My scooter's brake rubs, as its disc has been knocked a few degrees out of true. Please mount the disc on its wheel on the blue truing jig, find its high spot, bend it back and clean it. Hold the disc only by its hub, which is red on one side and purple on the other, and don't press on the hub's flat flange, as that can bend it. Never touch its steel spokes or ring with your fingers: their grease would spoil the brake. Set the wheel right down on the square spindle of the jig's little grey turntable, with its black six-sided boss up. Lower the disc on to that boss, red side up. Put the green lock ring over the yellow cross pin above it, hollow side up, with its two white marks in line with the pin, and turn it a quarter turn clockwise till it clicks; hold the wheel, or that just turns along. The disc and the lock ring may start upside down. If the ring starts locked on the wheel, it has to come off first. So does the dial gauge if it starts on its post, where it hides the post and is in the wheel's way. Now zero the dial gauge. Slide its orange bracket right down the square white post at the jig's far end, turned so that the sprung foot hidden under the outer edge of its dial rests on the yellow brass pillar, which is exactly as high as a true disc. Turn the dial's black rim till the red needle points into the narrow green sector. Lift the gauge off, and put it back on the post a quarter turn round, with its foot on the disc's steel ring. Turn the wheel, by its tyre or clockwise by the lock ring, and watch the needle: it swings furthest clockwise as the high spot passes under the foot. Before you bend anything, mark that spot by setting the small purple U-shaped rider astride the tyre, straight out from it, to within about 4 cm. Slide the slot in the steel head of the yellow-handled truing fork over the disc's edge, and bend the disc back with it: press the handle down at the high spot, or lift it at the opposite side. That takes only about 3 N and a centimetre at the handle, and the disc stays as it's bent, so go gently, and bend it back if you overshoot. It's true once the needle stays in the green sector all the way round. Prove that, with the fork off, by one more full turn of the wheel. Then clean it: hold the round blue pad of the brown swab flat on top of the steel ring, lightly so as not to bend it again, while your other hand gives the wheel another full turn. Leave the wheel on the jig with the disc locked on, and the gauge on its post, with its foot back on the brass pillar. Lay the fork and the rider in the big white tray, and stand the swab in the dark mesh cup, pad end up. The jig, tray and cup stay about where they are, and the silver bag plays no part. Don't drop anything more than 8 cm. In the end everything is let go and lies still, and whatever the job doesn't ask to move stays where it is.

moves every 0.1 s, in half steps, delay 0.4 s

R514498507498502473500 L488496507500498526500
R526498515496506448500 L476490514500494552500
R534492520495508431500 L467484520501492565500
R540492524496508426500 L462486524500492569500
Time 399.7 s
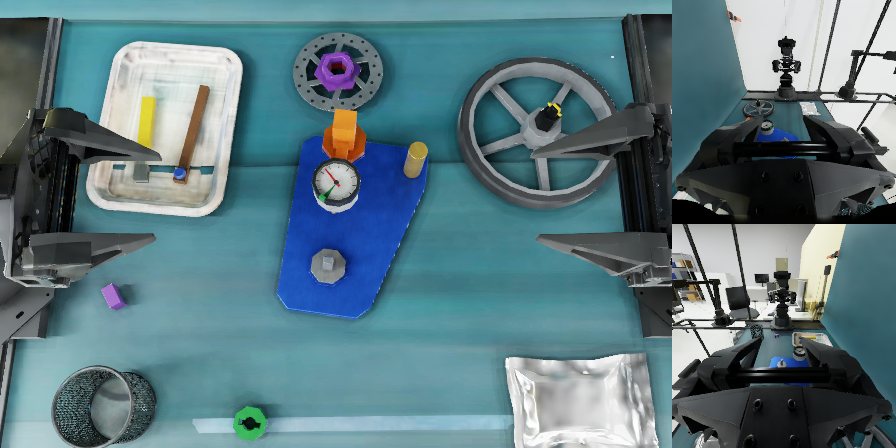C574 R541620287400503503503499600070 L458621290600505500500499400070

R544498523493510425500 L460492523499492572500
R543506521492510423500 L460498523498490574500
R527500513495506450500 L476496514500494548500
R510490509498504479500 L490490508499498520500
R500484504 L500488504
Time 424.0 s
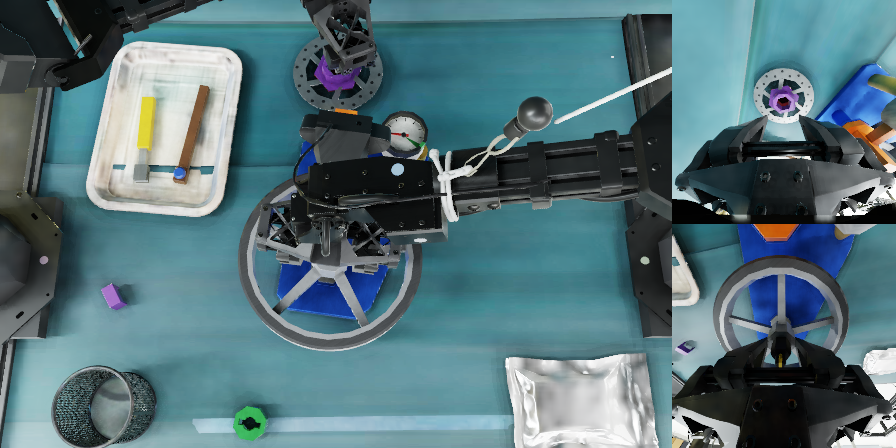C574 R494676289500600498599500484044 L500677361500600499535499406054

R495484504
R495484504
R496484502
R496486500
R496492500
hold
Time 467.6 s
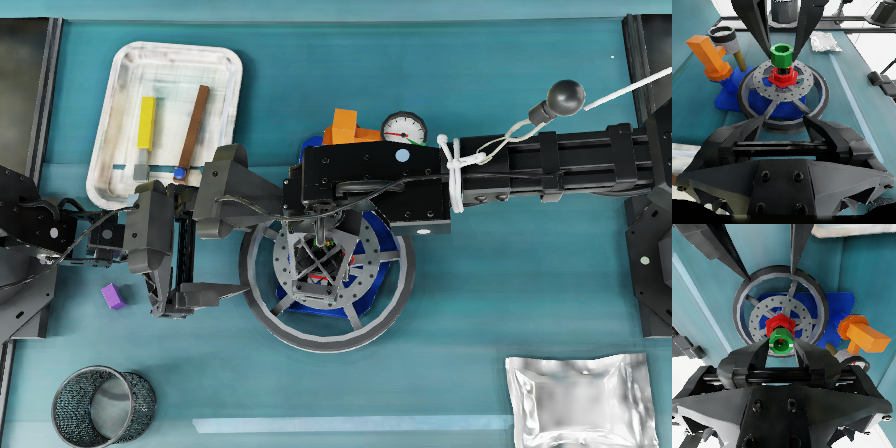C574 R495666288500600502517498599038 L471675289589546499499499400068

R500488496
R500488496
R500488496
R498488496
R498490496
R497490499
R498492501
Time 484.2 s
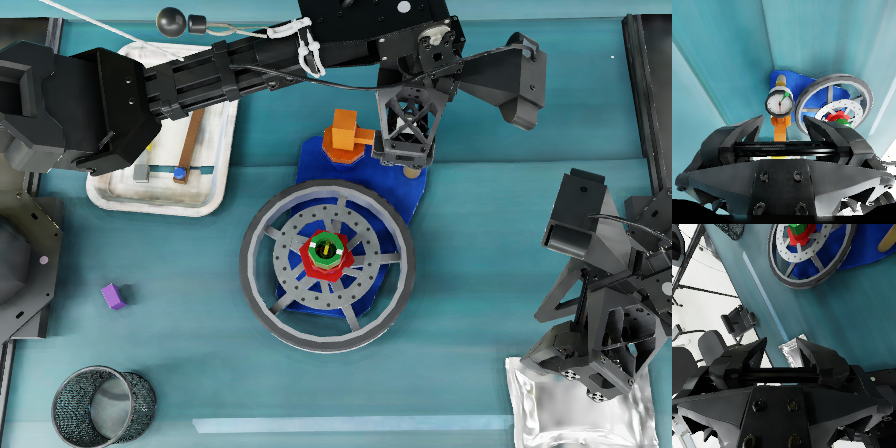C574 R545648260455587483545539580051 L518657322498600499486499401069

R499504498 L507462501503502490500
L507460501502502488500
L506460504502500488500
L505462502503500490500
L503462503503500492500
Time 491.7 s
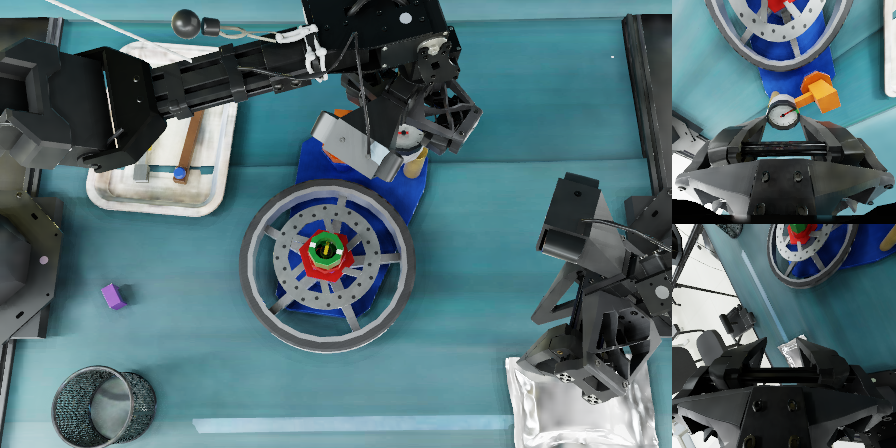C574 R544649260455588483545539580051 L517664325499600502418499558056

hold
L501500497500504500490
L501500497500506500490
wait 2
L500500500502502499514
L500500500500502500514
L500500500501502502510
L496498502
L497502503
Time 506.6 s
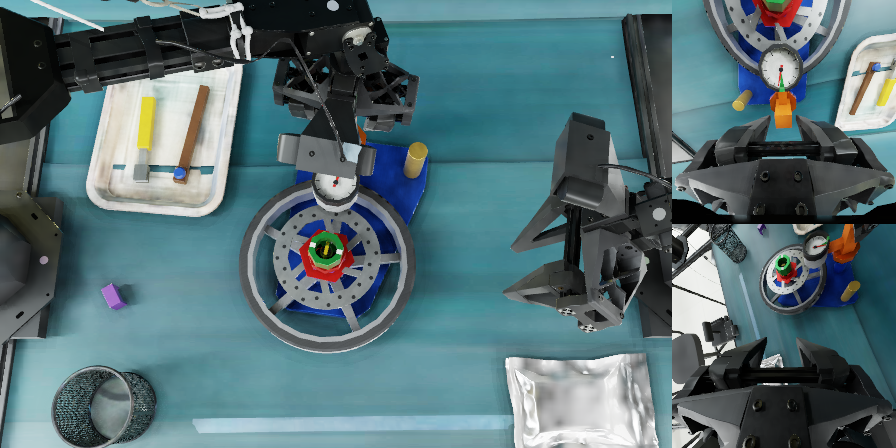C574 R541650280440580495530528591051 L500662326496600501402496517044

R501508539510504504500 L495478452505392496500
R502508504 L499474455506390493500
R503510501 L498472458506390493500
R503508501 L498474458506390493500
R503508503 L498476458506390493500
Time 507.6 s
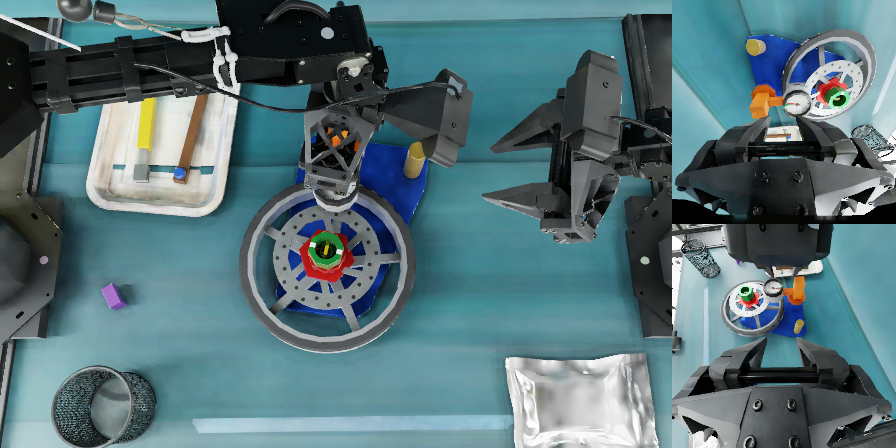C574 R539651304429568517524500597051 L499658315494600499488498401044

L498476458506390493506
L496474458506390493500
L496476458504390494500
L496478458504390494500
L494480459504390494500
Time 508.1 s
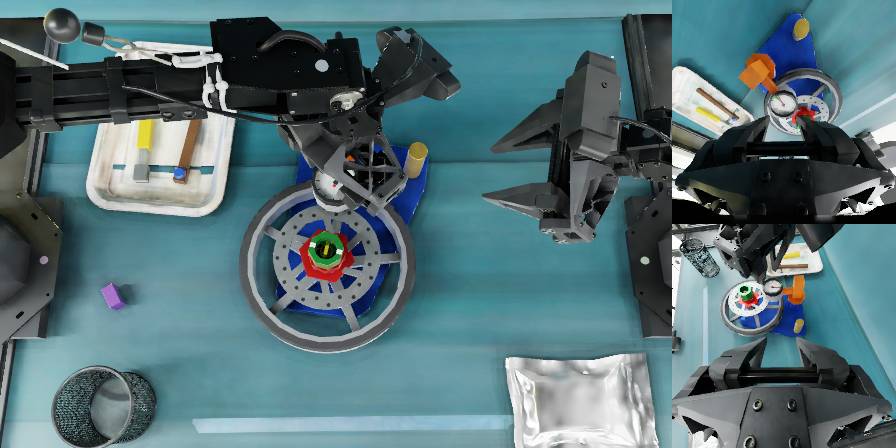C574 R539652305429568518524500597051 L499657309496600498568502426046

L494480459504390494500
L494478459504390494500
L494480459504390494500
L494482459504388494500
L494488464503400497500
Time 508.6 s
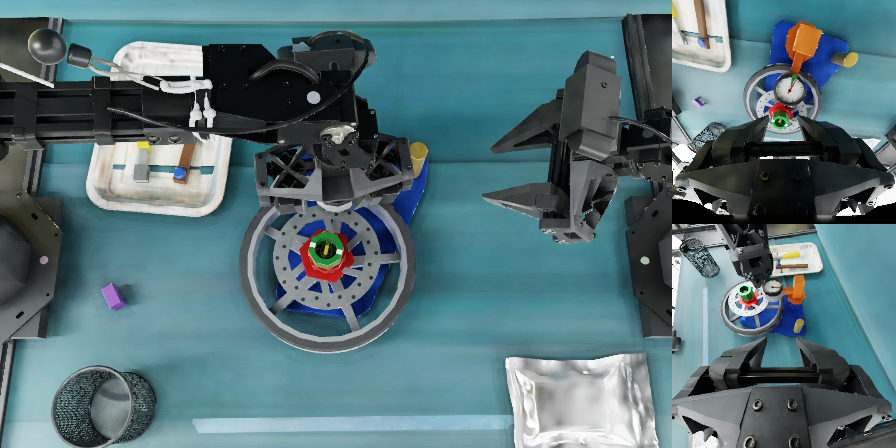C574 R539652305429568518524500597051 L497657301498600498598503521049

L494492466503410497500
L495502478503446497500
L496514484501478497500
L497506493500496496500
L498496494
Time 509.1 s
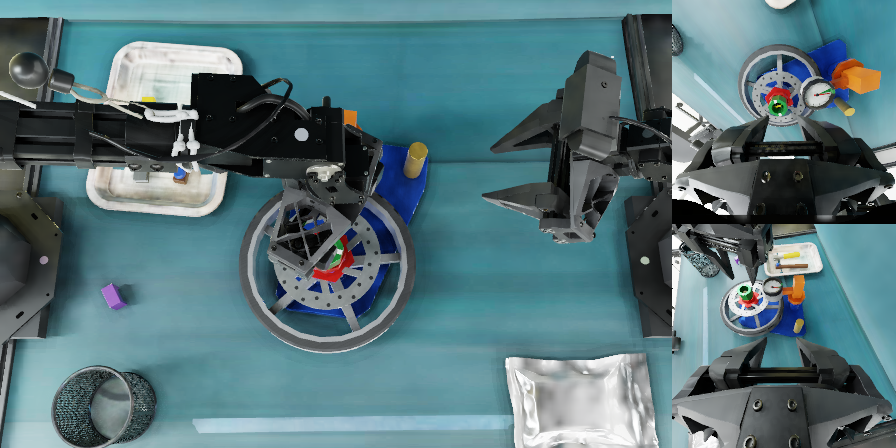C574 R539652305429568518524500597051 L495657294499600500551501586049

L498490496
L500486494
L498486494
L498488496
L498492496
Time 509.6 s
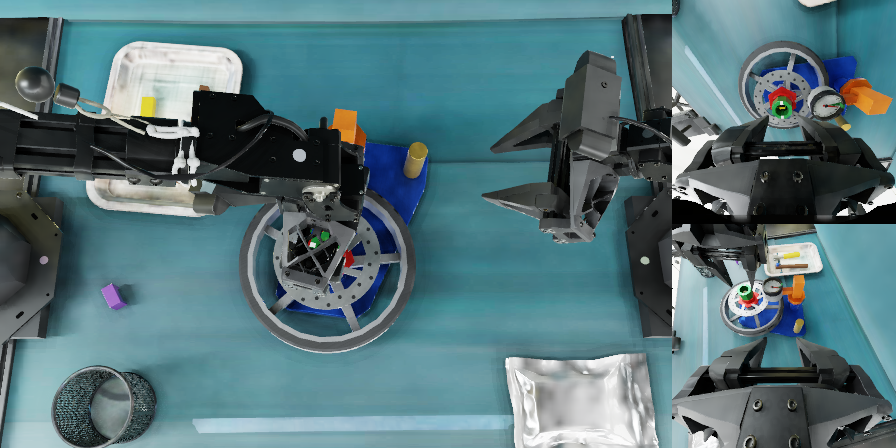C574 R539652305429568518524500597051 L494661291500600500528500596049

L498496496
hold
hold
hold
hold
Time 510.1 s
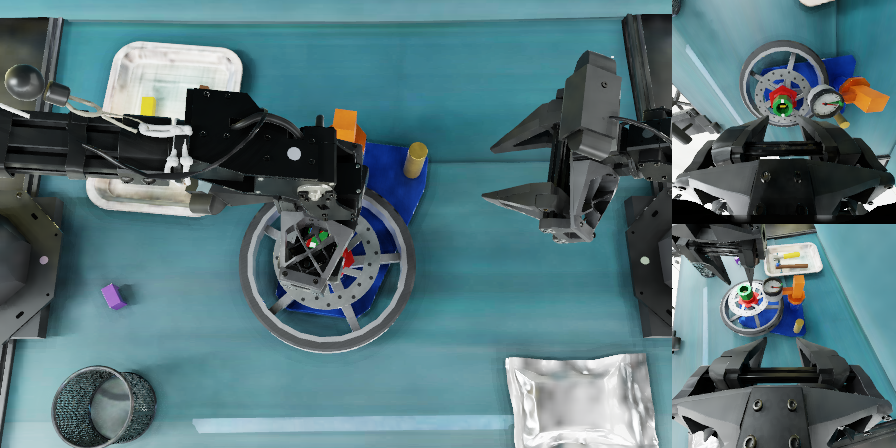C574 R539652305429568518524500597051 L494659291501600500528500596049

hold
L500514500
L502526499502502499500
L502524499
L502526499
L501528502
L500530500
L500524500
L501524502
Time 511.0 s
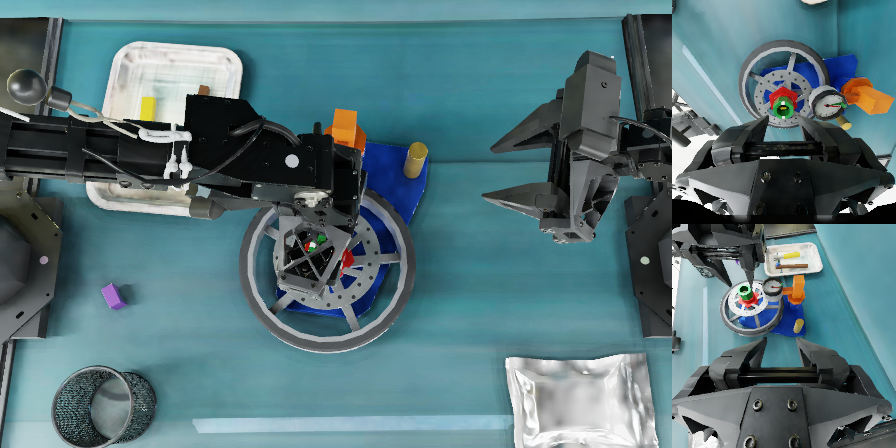C574 R539652305429568518524500597051 L494661291502600501529499596049

L501528502
L501532502
L500536500
L498530501
L498524501
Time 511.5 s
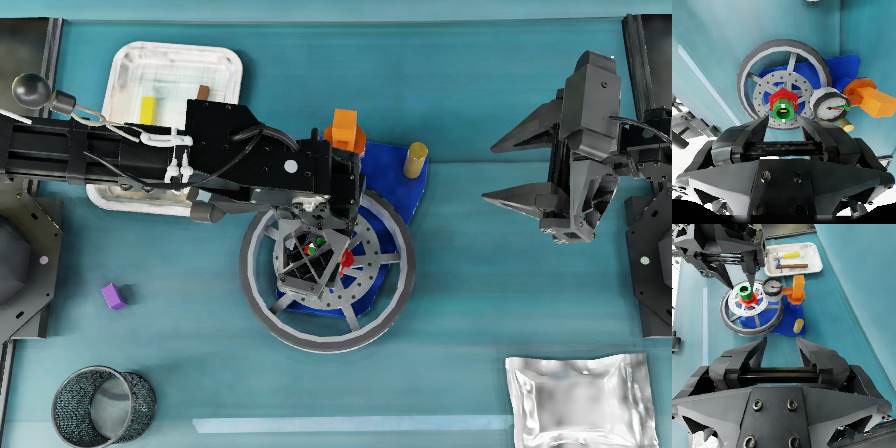C574 R539652305429568518524500597051 L494663291503600501529498596049

L500520500
L500518500
L500518500
L500512500
L500508500
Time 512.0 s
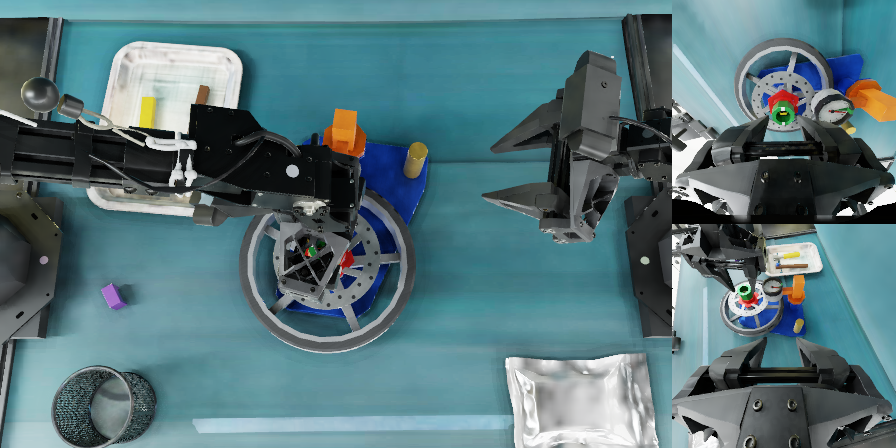C574 R539652305429568518524500597051 L494666291503600501529498596049

hold
hold
hold
hold
L500500500501500502489
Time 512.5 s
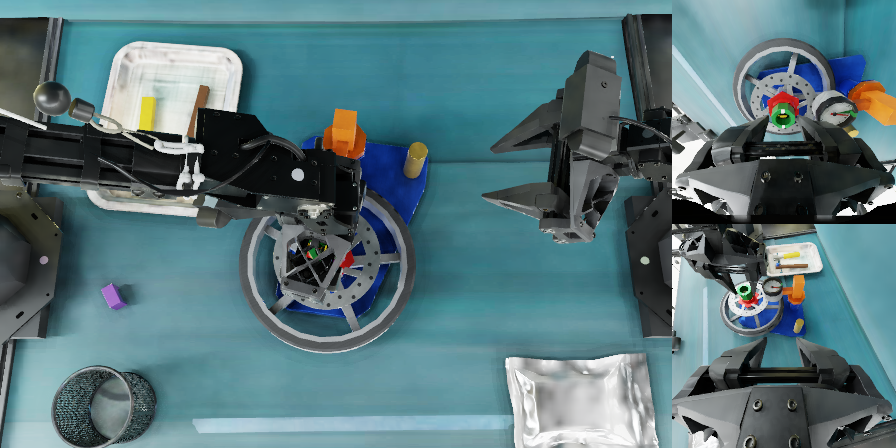C574 R539652305429568518524500597051 L494668291502600501529499596049

L500500500501500502489
L500498500500500500493
hold
hold
hold
L503498501500522500500
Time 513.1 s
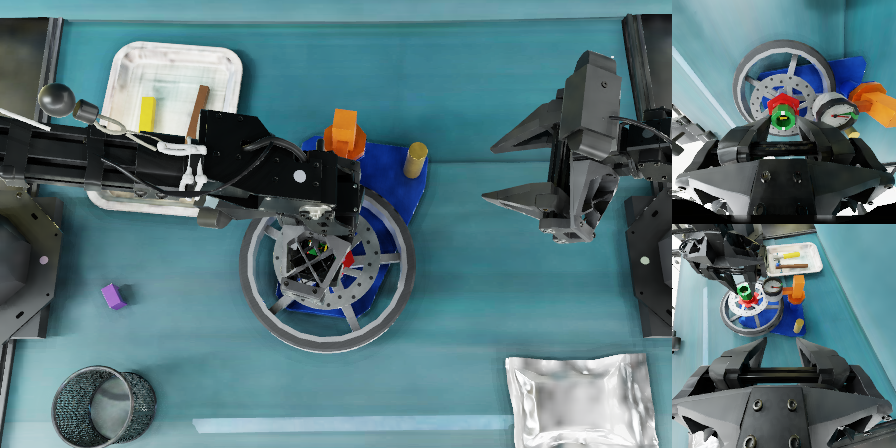C574 R539652305429568518524500597051 L494668291501600501529499596040

L503498501500544500500
L502498499500580500500
L503498501500606500500
L502496499500618500500
L504498498497620499500
L504498498498622501500
L503498497498622501500
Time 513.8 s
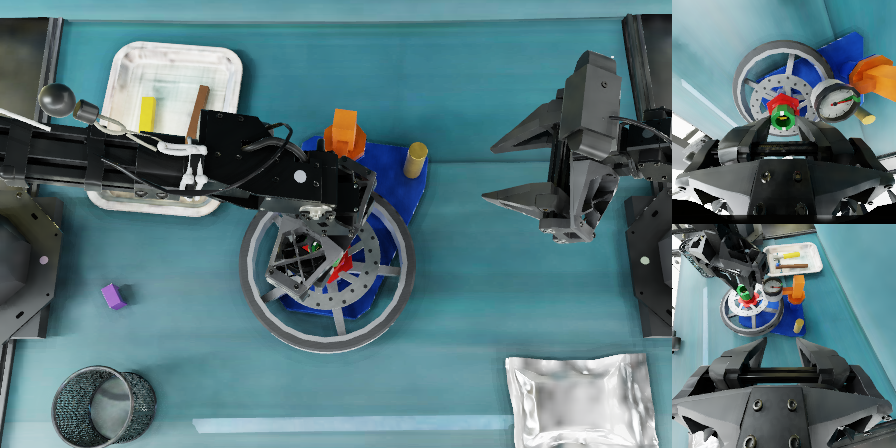C574 R539652305429568518524500597051 L494668291501600501553499584039

L501498497500620500500
L501498497500620500500
L501498497500622500500
L501500497500622500500
L502498499500622500500
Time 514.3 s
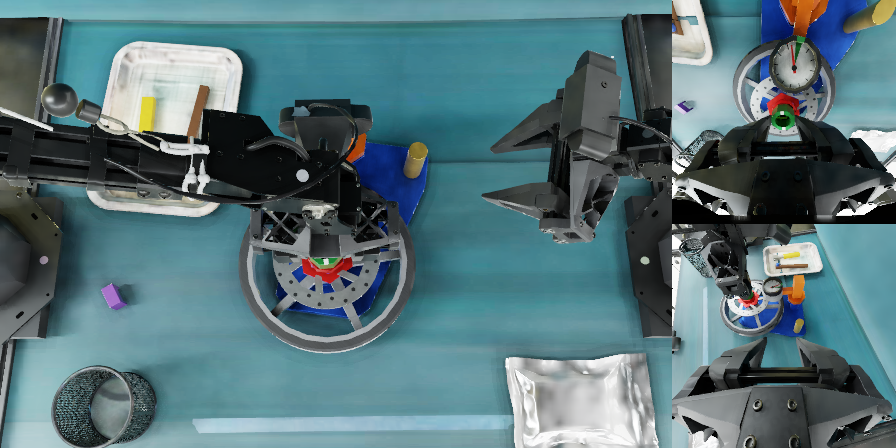C574 R539652305429568518524500597051 L496668291501600500600499492039

L503498501500620500500
L501498502500620500500
L501498502500620500500
L503498501500620500500
L502498499499620498500
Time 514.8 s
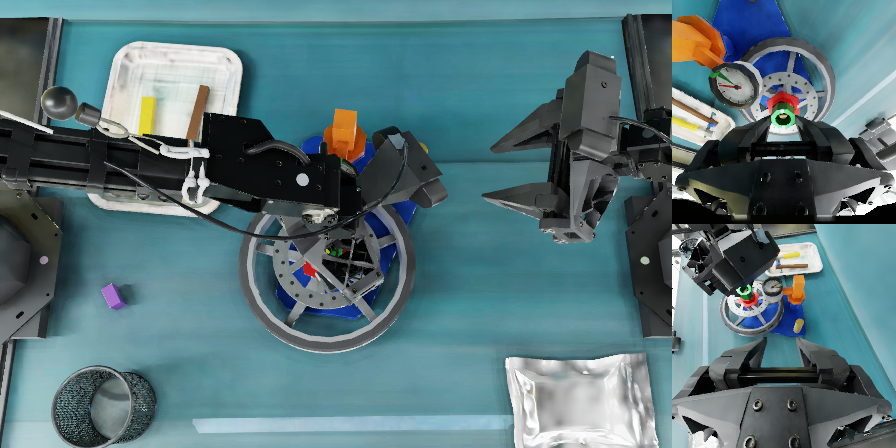C574 R539652305429568518524500597051 L496668289500600499547499412039

L502498499499622498500
L500498500499622498500
L500496500499620498500
L500496500499620498500
L502494499497620499500
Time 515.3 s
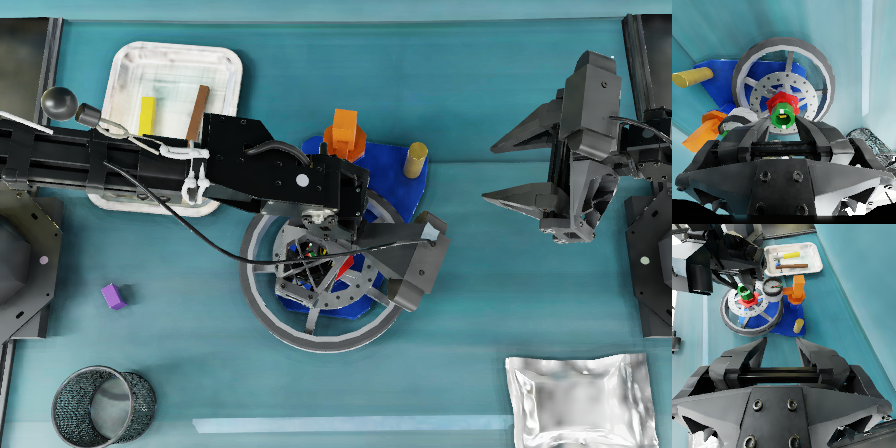C574 R539652305429568518524500597051 L496668289498600500460499408039

L499494498497620499500
L499494498497620499500
L500494500497620499500
L499494498499592498500
L500494500499564498500
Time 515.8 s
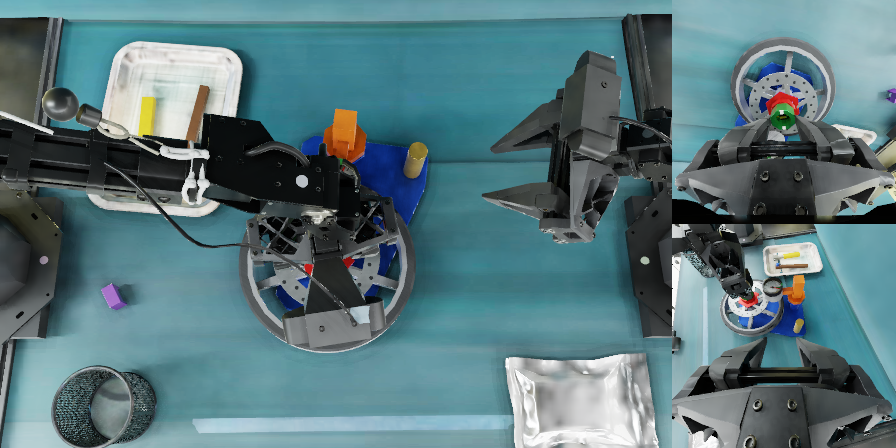C574 R539652305429568518524500597051 L494669289498600501400498495039

L497494499499532498500
L498494501499512498500
L497494499499504498513
L500492500499502498513
L498492501499502498508
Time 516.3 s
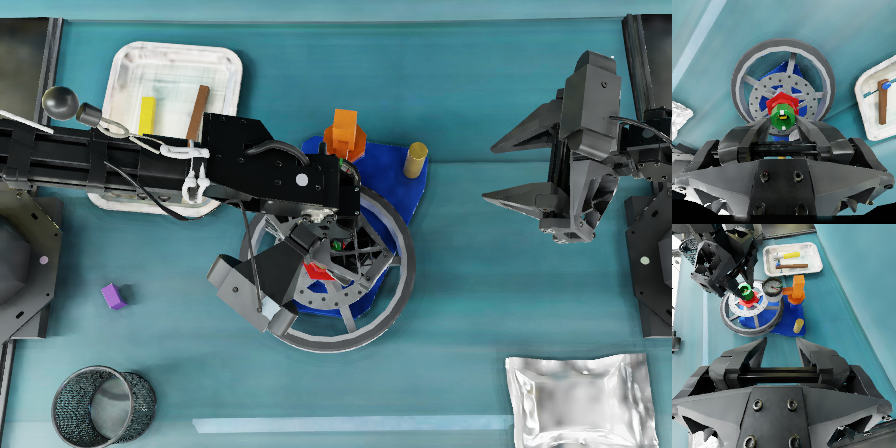C574 R539652305429568518524500597051 L494669289499600502423498564039

L500492500
L500494500
L500492500
L500494500
L499496498
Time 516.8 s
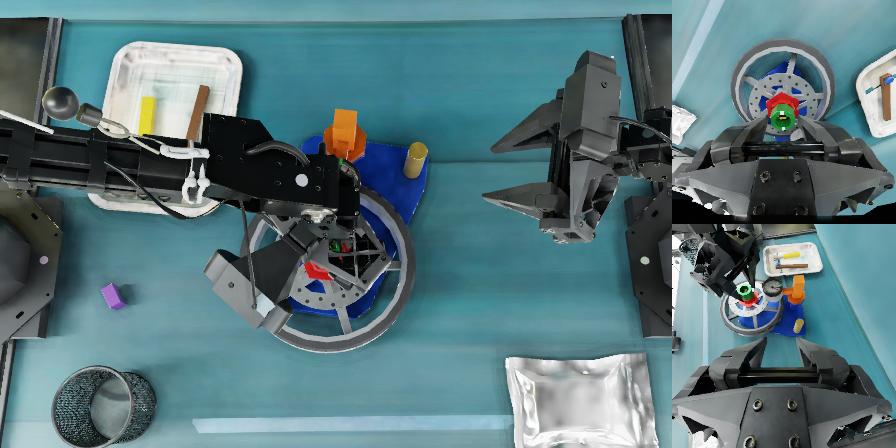C574 R539652305429568518524500597051 L494669289499600502425498567051

hold
hold
hold
hold
hold
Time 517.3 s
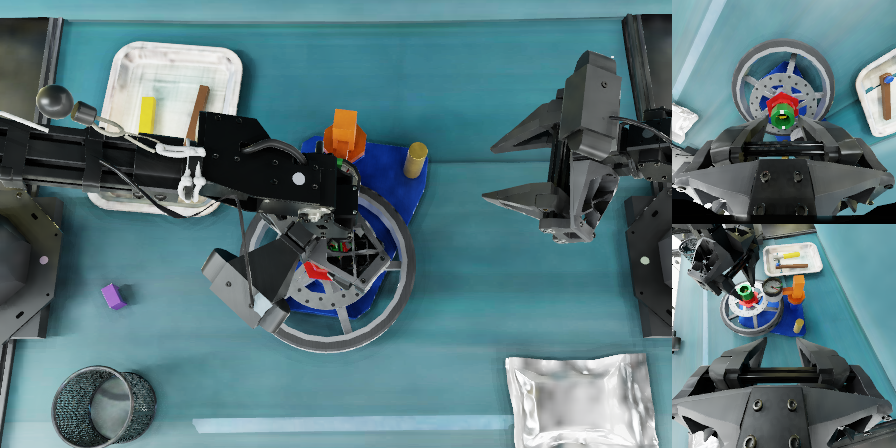C574 R539652305429568518524500597051 L493668289499600502426498567051

L500502500500454500500
L500500500500410500500
L501498502500388500500
L500500500500384500500
L502500499500384500500
L502500499499384498500
L504500498499384498500
L504500498500384500500
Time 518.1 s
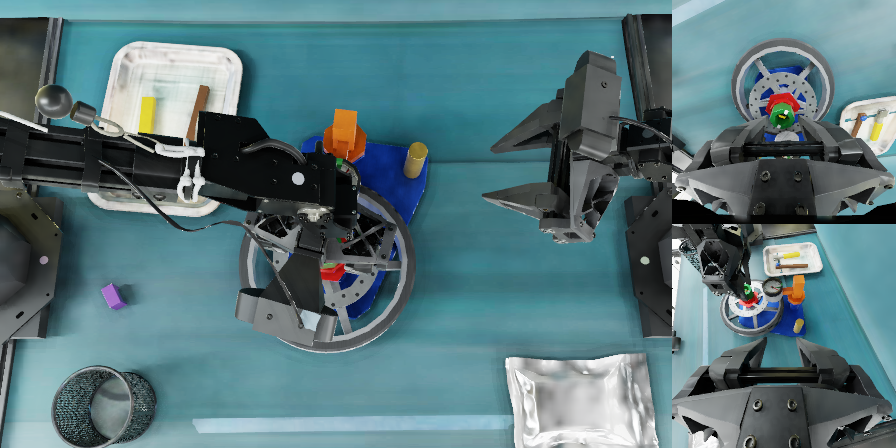C574 R539652305429568518524500597051 L494668289499600501402499518051

L504500498500384500500
L506500498500384500500
L506500500502384499500
L508500499501384497500
L509502501501384497500
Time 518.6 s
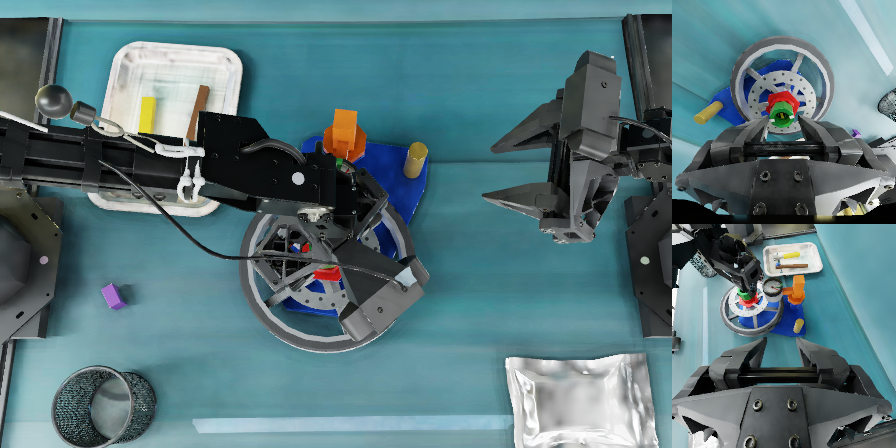C574 R539652305429568518524500597051 L494668288498600500429498429051

L509500501501384497500
L509502501502384499500
L509500501502384499500
L510500503502422499500
L508504503502460499500
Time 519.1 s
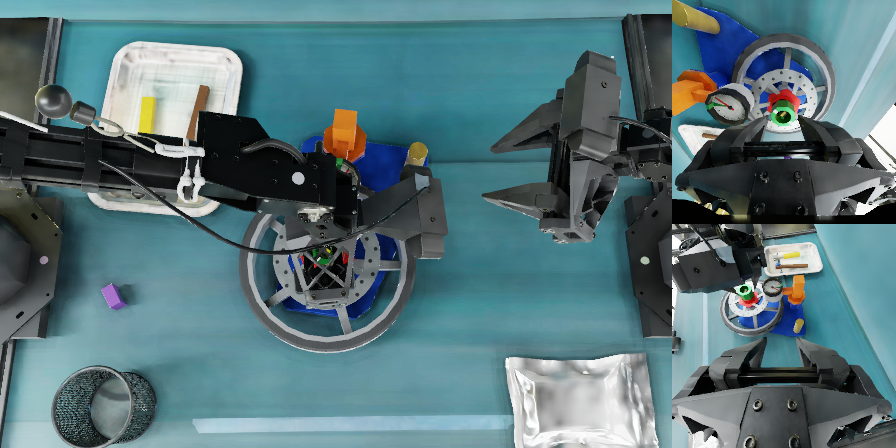C574 R539652305429568518524500597051 L495668289499600498518499402051

L508502503502486499487
L508502503502494499487
L508504503502498499492
L509502505
L507504506
